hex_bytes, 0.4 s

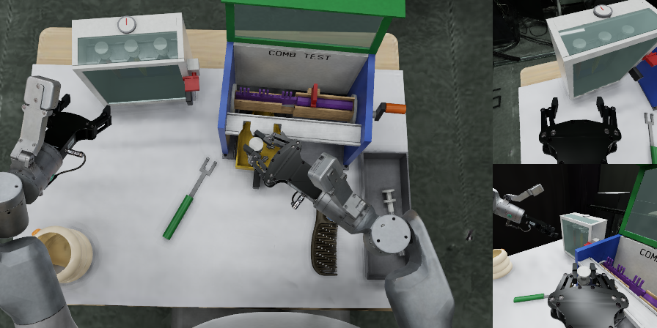R 18 819 214, -79 6 61, 61 -1 79, 23. L -289 864 295, 22 58 78, 96 1 -27, 69. Camera 1036, 0 98 22, 100 0 0

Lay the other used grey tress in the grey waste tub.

7DB8525427EE7F3833D16800800800800800800000
